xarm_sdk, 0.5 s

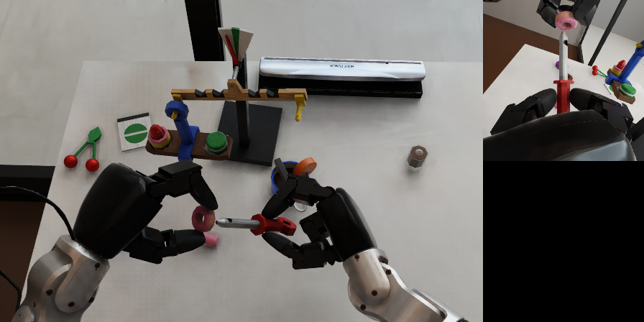R 260 -40 97, 9 96 -26, 95 0 32, 14, tips -12 67 124, -12 90 121, -48 37 56. L 238 32 169, -4 -85 -53, 67 -42 62, 26, tips 22 69 122, 26 103 127, 51 42 48. Camera -3 -26 708, 50 2 -87, -2 -100 -4
right.set_servo_cartesian([260.0, -39.8, 96.6, 129.4, -65.7, 137.9])
right.set_gripper_position(130)
right.move_thumb(-12.2, 67.3, 123.6)
right.move_index(-12.0, 90.0, 121.4)
right.move_middle(-48.0, 36.6, 56.2)
left.set_servo_cartesian([237.7, 32.4, 169.3, 130.6, 35.6, 23.9])
left.set_gripper_position(233)
left.move_thumb(22.2, 68.6, 121.5)
left.move_index(25.6, 102.8, 127.0)
left.move_middle(50.8, 42.5, 47.7)

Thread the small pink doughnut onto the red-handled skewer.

right.set_servo_cartesian([260.1, -39.5, 96.7, 129.3, -65.8, 138.0])
right.set_gripper_position(0)
right.move_thumb(-12.2, 67.4, 123.6)
right.move_index(-12.0, 90.1, 121.4)
left.set_servo_cartesian([234.4, 29.3, 169.7, 129.4, 36.1, 23.4])
left.set_gripper_position(177)
left.move_thumb(22.4, 67.7, 121.7)
left.move_middle(50.8, 42.5, 47.5)
